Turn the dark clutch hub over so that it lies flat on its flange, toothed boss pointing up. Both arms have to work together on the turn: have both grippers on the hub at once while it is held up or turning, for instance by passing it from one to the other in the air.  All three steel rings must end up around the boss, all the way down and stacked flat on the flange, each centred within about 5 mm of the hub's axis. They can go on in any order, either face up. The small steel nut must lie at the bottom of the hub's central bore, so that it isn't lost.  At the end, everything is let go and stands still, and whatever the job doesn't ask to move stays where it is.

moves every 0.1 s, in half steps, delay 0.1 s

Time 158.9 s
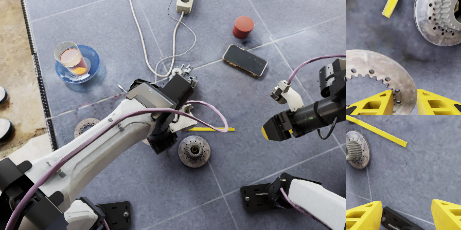C572 R562649284454589494582545535049 L492659278503600492551492414022

L590484459492494492500
L588482459492494492500
L588484461492494494500
L582486462492494494500
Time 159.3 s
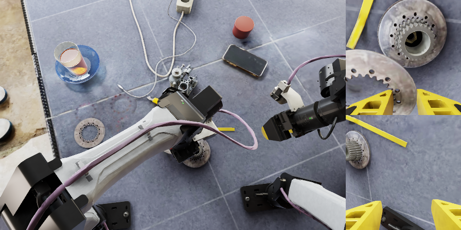C572 R562649284454589494582545535049 L505658272505599490549489414022

L562486469492494496500
L549490475492492496500
L543490478494494496500
L539492478494494496500
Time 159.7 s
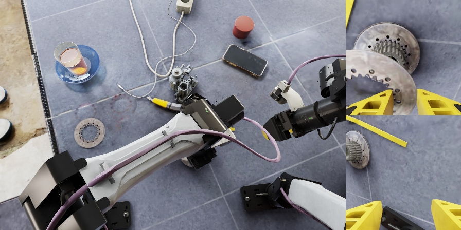C572 R562649284454589494582545535049 L513658269506599488550486414022

L535496480494496496500
L529500486496496496500
L524498491498496496500
L522500495498498494500
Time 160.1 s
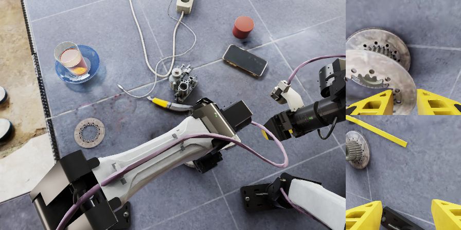C572 R562649284454589494582545535049 L516660266505599486550485415022

L520502497498498494500
L516504497498498494500
L514508495
L510512493
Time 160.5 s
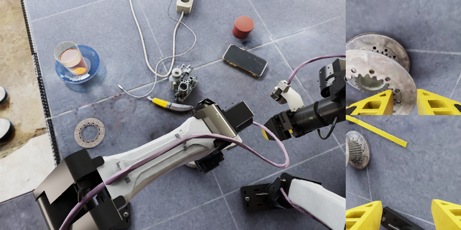C572 R562649284454589494582545535049 L517661267507599487550485415022

L508512492
L508510492
L508504492
L508502492
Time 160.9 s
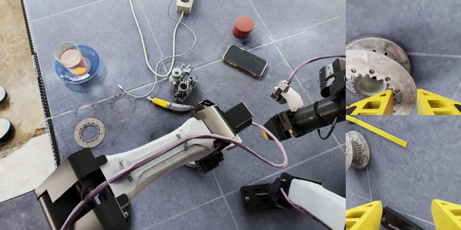C572 R562649284454589494582545535049 L517662267507599487550485415022

L507500490
L507500490
L505500490
L505500490
L505500490
L507500490
L507500490
L504500492
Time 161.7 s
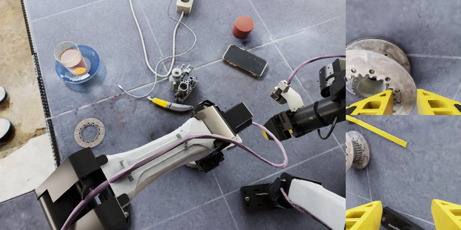C572 R562649284454589494582545535049 L518662267508599486550484415022

L504500492
L504500492
L504500492
L504500492
L504500492
L504500492
L504500492
L502500494
L502500496
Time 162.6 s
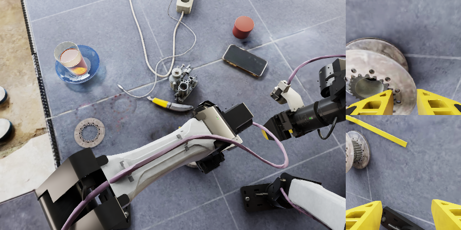C572 R562649284454589494582545535049 L518662266508599486550483415022

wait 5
L500504500
L500506500
L500512500
L500514500
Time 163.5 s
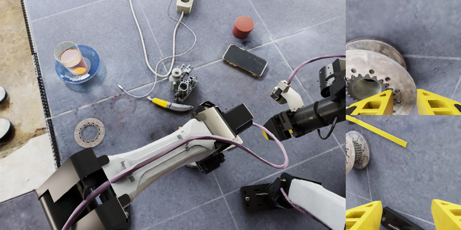C572 R562649284454589494582545535049 L518663266508599485551483415022

L500516500
L502516500
L502512502
L504506502
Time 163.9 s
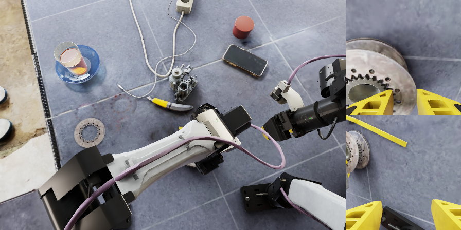C572 R562649284454589494582545535049 L518666266508599485551483415022

L502502502
hold
hold
hold
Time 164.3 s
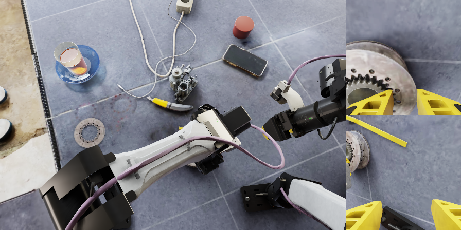C572 R562649284454589494582545535049 L518666266508599485551483415022

L500498500500500500514
L500498500500500500509
L500500502502500500505
L496500508
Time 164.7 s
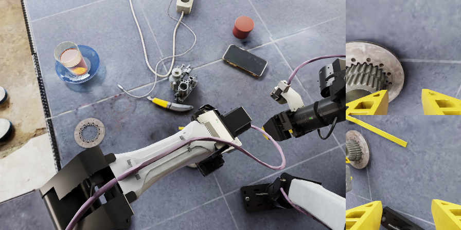C572 R562649284454589494582545535049 L519666265509598484550481416032

L496500508
L496500508
L496500508
L496500508
L496500508
L496496508
L496494506
L494482506
L492470506
L478458509
L465448512
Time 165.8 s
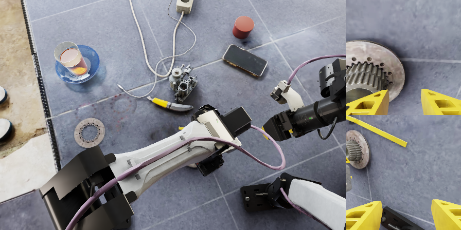C572 R562649284454589494582545535049 L518666265507598484551482416032

L447446517506498500500
L431452522508498498500
L413468521508500500500
L403482519508502504500
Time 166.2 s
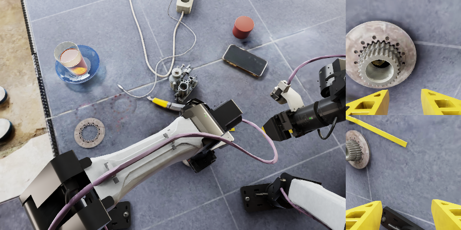C572 R562649284454589494582545535049 L509661268508599486554484417032

L403486519508502504500
L405486519508504502500
L407486521508504500500
L407486521508504500500
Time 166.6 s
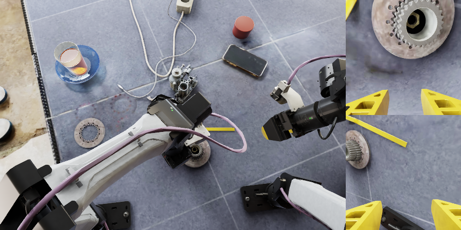C572 R562649284454589494582545535049 L494661271506599488556487418032

L409488519508506502500
L409488517510506503500
L407488517508506502500
L405488517508506502500
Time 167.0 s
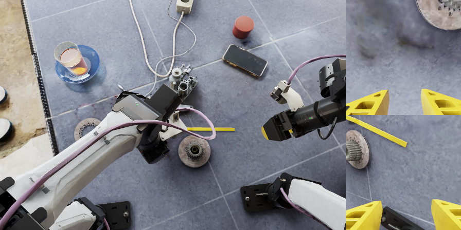C572 R562649284454589494582545535049 L479661274505600491559490420032

L407490517508508504500
L407492515508508504500
L407492513508510504500
L407492513508508504500
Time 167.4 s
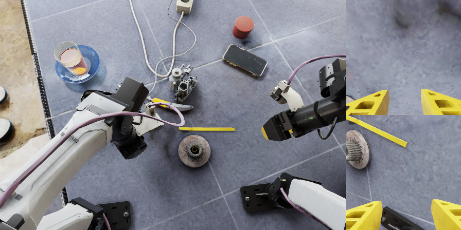C572 R562649284454589494582545535049 L464661278503600494561494421032

L409490513508510504500
L411492513508510504500
L413492515508510504500
L421494514506510504500
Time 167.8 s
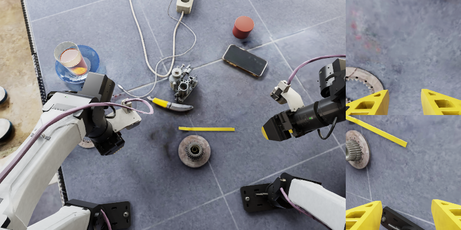C572 R562649284454589494582545535049 L449661280501600496563496423032

L443492513506512502500
L455496512506512502500
L461500512506510502500
L465502510506508502500
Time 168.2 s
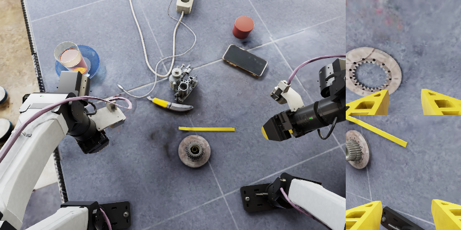C572 R562649284454589494582545535049 L441661282500600498562498421032

L474510509504506500500
L482514505502506500500
L488516503
L492516504
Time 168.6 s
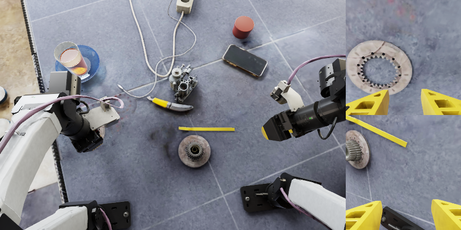C572 R562649284454589494582545535049 L437663282500600499561499421032

L494516504
L496514502
L496512502
L496510502
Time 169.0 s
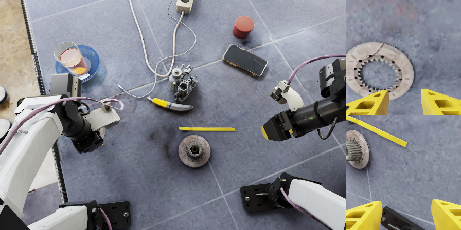C572 R562649284454589494582545535049 L437666282500600499561500420032

L496506502
L496504502
L496500502
hold
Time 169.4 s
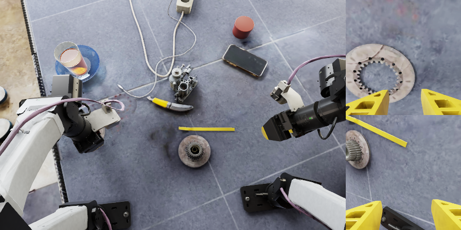C572 R562649284454589494582545535049 L437666283500600500560500420032

hold
hold
hold
hold
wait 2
